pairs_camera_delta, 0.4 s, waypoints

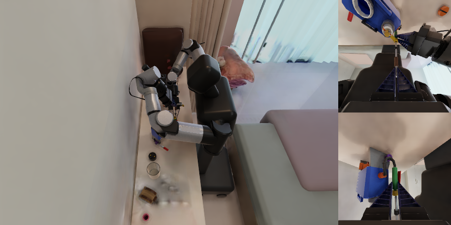R 40 42 1237, 7 100 -1, 100 -7 4, 16. L 37 -46 1109, 50 51 71, -5 -79 61, 7. Camera 1118, 0 -61 -79

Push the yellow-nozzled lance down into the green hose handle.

R: rotation rx=+0.0 ry=+0.0 rz=+0.1 grip=-16 | L: position x=+0 y=+4 z=+5 rotation rx=+0.0 ry=-0.1 rz=+0.0 grip=-7
